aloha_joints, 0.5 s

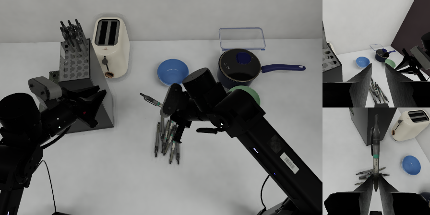R joints 41 93 109 -66 -7 -28, 302 -23 270, 35 52 -78, 91 -37 17, 9. L joints -11 59 76 -31 31 -11, 298 153 386, 71 -67 -23, -59 -74 33, 25. Camera 0 0 902, 44 1 -90, 0 -100 -1
[-0.193, 1.037, 1.324, -0.533, 0.542, -0.195, 0.28, 0.708, 1.620, 1.895, -1.156, -0.129, -0.495, 0.11]

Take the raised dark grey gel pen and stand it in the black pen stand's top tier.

[-0.560, 0.983, 1.191, -0.420, 0.199, -0.537, 0.29, 0.739, 1.534, 1.857, -1.064, -0.146, -0.118, 0.00]
